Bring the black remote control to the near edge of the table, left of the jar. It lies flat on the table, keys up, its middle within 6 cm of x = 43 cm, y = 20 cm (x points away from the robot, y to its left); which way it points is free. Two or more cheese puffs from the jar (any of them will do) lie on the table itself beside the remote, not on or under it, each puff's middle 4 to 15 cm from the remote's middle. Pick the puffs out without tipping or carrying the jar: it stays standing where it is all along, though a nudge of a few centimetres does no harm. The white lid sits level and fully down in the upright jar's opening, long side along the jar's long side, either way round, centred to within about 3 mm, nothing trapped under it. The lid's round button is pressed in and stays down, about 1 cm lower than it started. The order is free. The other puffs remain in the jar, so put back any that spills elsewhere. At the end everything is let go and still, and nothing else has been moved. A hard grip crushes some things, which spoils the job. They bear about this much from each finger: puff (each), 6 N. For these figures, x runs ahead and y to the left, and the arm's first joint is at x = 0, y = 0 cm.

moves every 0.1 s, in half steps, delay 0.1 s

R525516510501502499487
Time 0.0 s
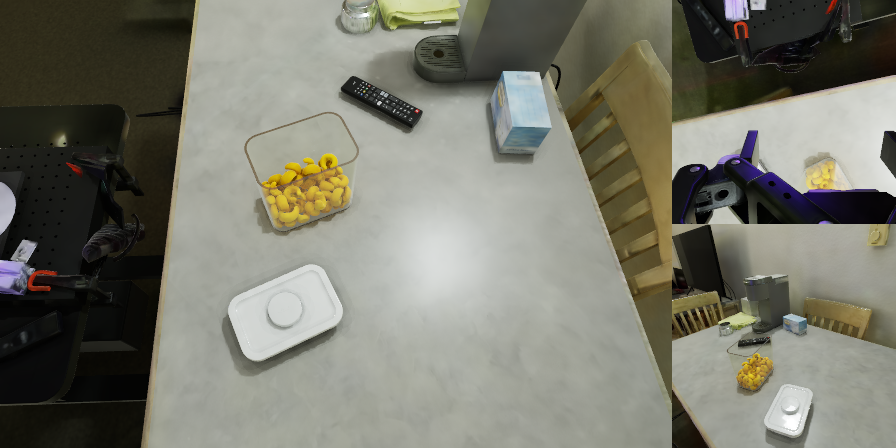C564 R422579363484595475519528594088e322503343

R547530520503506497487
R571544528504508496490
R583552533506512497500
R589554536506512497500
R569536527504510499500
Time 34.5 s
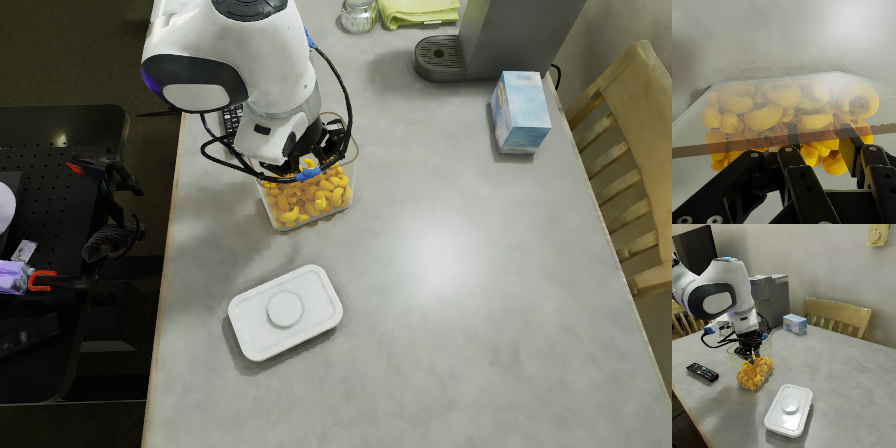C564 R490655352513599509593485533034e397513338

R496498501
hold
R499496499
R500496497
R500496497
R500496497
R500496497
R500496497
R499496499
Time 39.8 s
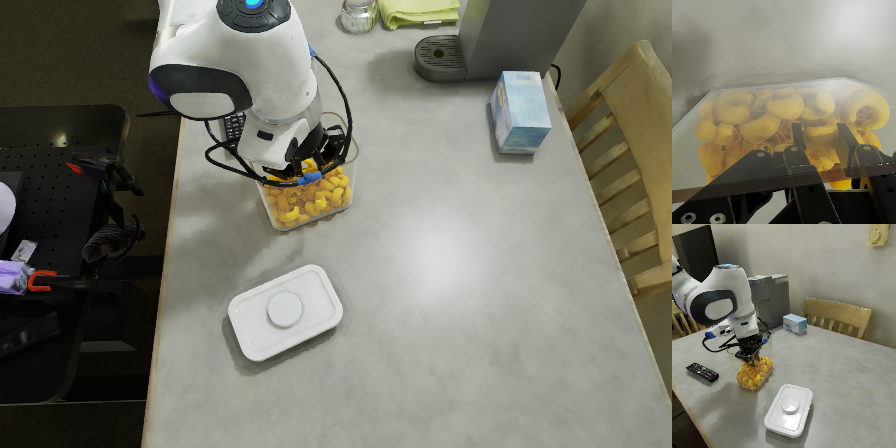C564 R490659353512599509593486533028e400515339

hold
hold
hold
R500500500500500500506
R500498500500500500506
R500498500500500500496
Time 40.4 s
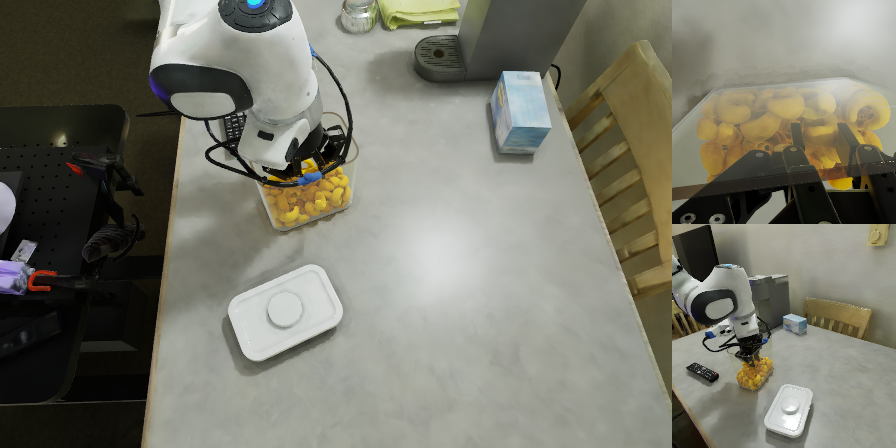C564 R490659353512599509593486533034e400515339

R500500500500500500493
R500500500500500500495
hold
hold
hold
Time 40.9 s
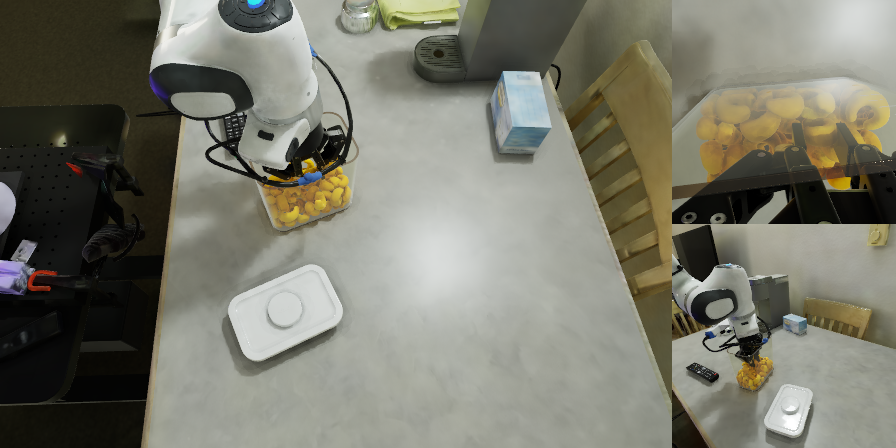C564 R490659353512599509593486533027e398514339

R496454498
R493408495
R492378491498498504500
R489364488497498508500
R487366485498500513500
R487376485498500515500
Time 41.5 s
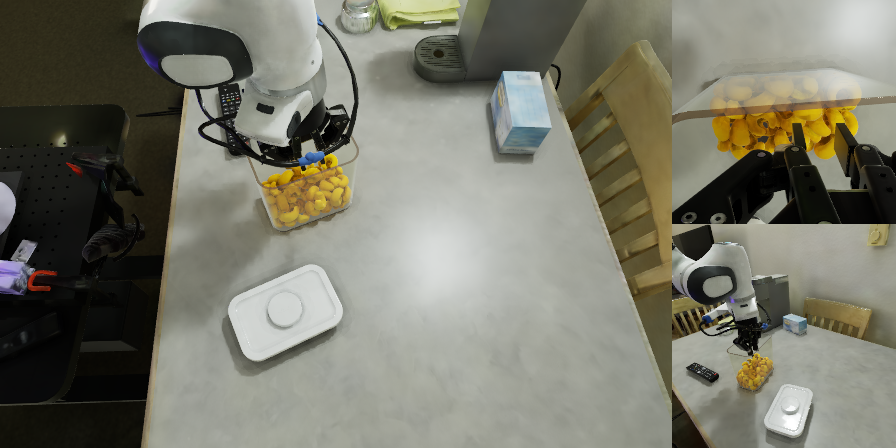C564 R490642352507599508594490534027e391509339

R489386485496500517500
R492392485496498517500
R496426490497498511500
R499458496498500507500
R499488499
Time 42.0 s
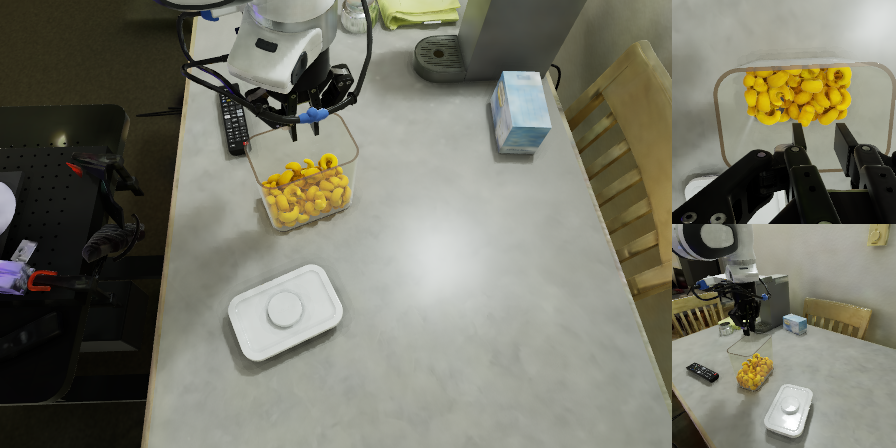C564 R488623350498600506594500534027e383505339

hold
R499506501
R501504501
R501504501
R501504501
R501504501
R501504501
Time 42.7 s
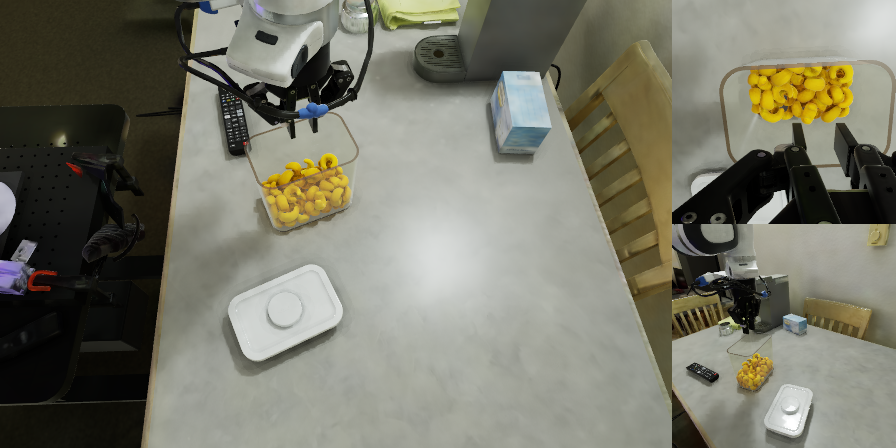C564 R488623349497600505594501534027e383505339

hold
hold
hold
hold
hold
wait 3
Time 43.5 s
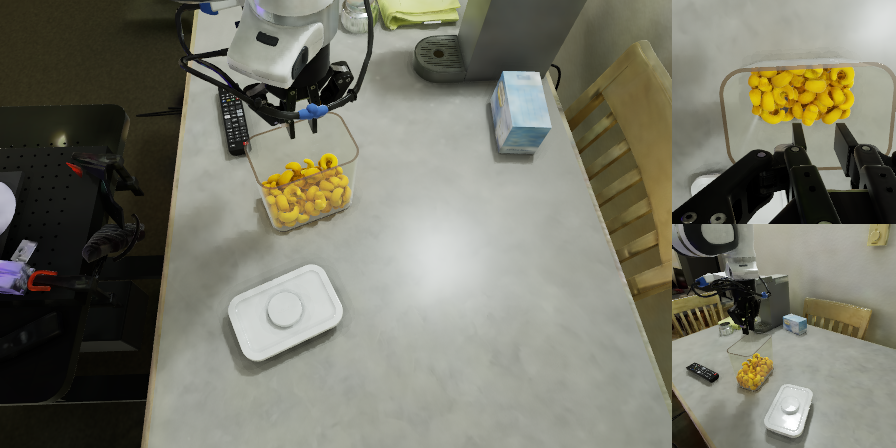C564 R488623350497600505594501534027e383505339

hold
hold
hold
R504526502505498493512
R504554502509498489512
R501582504514500485500
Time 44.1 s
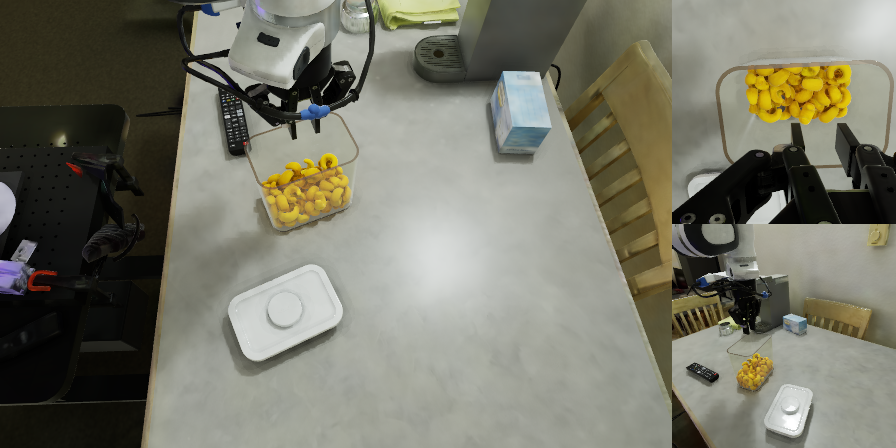C564 R489625349500600506594498535038e384506338

R494600505516500485494
R490598507516500485493
R491590508513500488495
R492578509509502492500
R495564510507502493500
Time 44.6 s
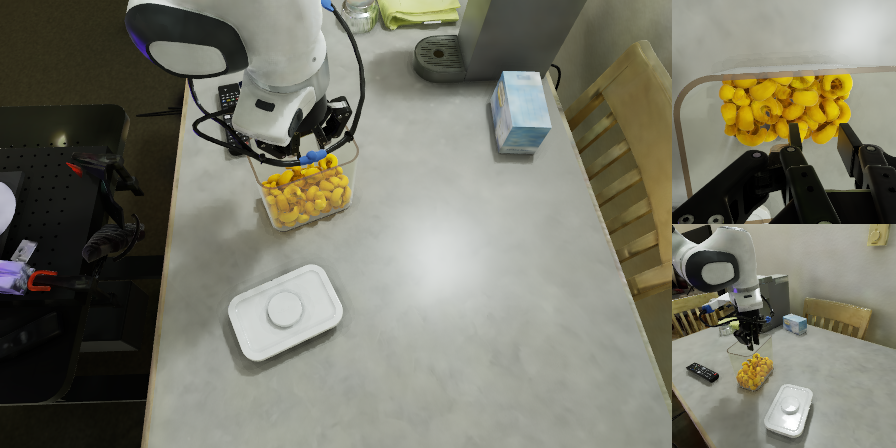C564 R490642350508599514593488534032e390509337

R495550510506502495500
R495542507504500496500
R494534505
R496528504
R494524505
